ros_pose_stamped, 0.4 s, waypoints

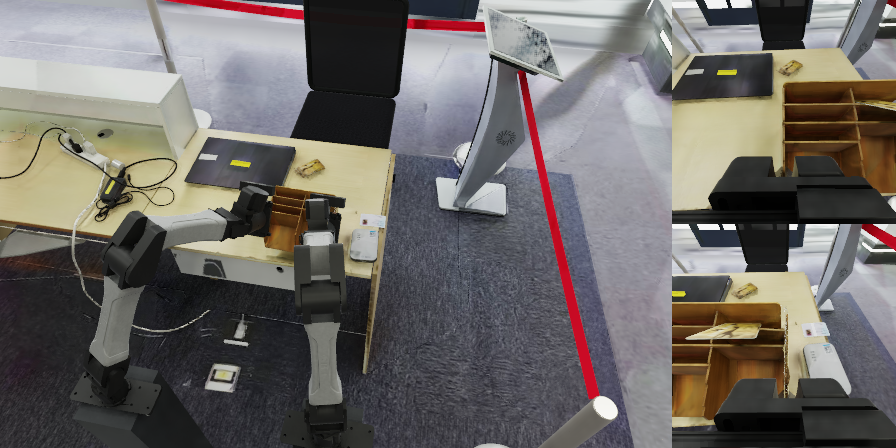R 503 -157 86, 78 -4 -63, -4 -100 1, 2. L 512 37 89, 78 -3 -62, -5 -100 -1, 2. Camera -300 -329 1087, 65 12 -75, 18 -98 0
right_pose: {position: {x: 0.5028, y: -0.1572, z: 0.0860}, orientation: {x: 0.902, y: -0.017, z: 0.431, w: 0.015}}
right_gripper: {position: 0.0021}
left_pose: {position: {x: 0.5122, y: 0.0371, z: 0.0887}, orientation: {x: 0.901, y: -0.025, z: 0.433, w: 0.007}}
left_gripper: {position: 0.0021}

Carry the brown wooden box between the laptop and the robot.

right_pose: {position: {x: 0.5076, y: -0.1565, z: 0.1059}, orientation: {x: 0.894, y: -0.018, z: 0.448, w: 0.014}}
right_gripper: {position: 0.0000}
left_pose: {position: {x: 0.5164, y: 0.0377, z: 0.1088}, orientation: {x: 0.893, y: -0.023, z: 0.450, w: 0.009}}
left_gripper: {position: 0.0000}
